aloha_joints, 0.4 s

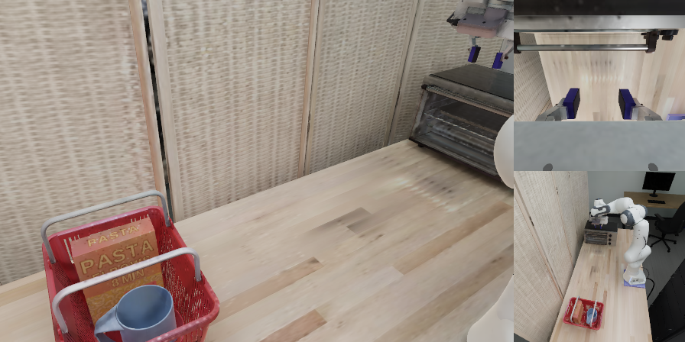R joints -54 8 6 -111 3 115 -93, 393 -419 320, 0 9 -100, -100 1 1, 49. Camera -77 519 560, 72 -47 -51, -55 -84 1
[-0.936, 0.139, 0.107, -1.937, 0.053, 2.006, -1.629, 0.61]

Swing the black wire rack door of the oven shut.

[-0.936, 0.146, 0.106, -1.927, 0.053, 2.002, -1.631, 0.62]
